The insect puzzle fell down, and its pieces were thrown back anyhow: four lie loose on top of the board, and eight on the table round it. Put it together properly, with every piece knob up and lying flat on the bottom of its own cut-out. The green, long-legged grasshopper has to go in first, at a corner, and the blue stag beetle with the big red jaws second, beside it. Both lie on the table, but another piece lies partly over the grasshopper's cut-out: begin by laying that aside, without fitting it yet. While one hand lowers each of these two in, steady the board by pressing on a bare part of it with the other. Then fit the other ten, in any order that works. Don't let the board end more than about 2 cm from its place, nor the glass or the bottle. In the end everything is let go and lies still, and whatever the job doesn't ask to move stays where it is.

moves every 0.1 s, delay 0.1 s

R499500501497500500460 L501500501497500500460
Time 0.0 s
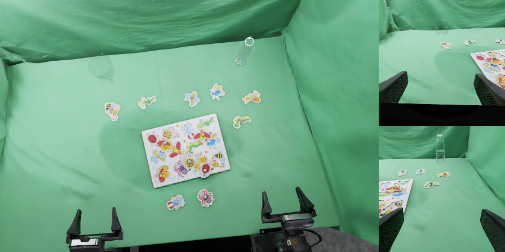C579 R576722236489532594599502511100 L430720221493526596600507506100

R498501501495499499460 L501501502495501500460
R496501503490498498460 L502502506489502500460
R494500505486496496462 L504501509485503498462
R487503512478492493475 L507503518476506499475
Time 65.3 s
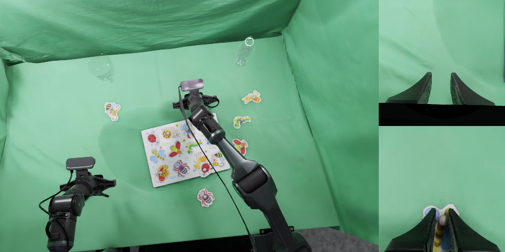C579 R506757326490582557599500517012 L425730246497597524600501509028

R501501499499500500489
R501497499499500500489
R501492500499500500490
R500486499
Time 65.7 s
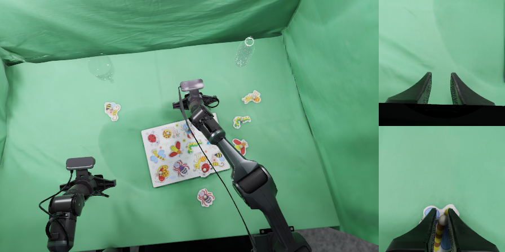C579 R506757326489582557598500518011 L425730246497597524600501509028

R500479499
R494469491499495500490
R488460483499489500490
R474467461497477500490
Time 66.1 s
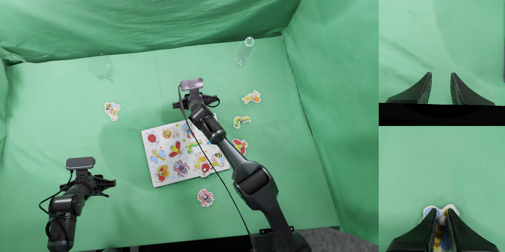C579 R505752325489583555598500520011 L425730246497597524600501509028

R464480443495467499490
R456492431493461499490
R453496429493459499490
R454495429494459498490
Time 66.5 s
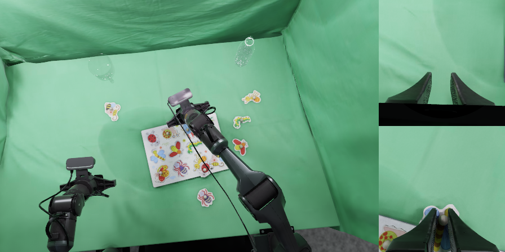C579 R492746304471587539582502557011 L425730246497597524600501509028

R455494429495458497490
R458494429495459496490
R460495430495460495490
R469500444496469496490
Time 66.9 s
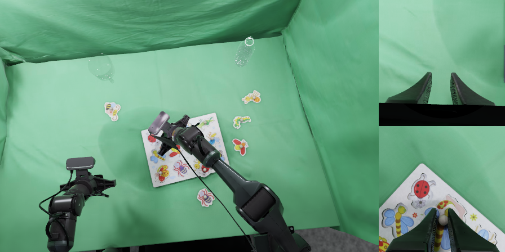C579 R478746281461591517548504588011 L425730246497597524600501509028

R476504458498476498490
R485511474499487499490
R490514485499494500490
R494513491
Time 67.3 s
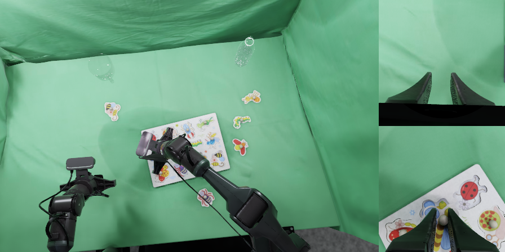C579 R472747270461592507529505596011 L425730246497597524600501509028

R495510494
R496506496
R497503497
R498501498
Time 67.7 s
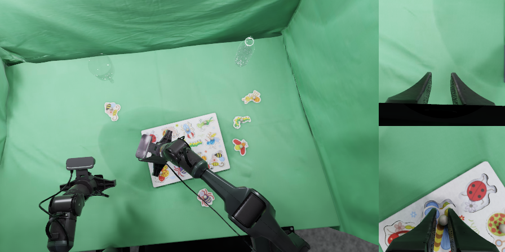C579 R471751269461592507528505596011 L425730246497597524600501509028

R498500499
R498500499
R498500499
R498500499
R498500499
R498500499
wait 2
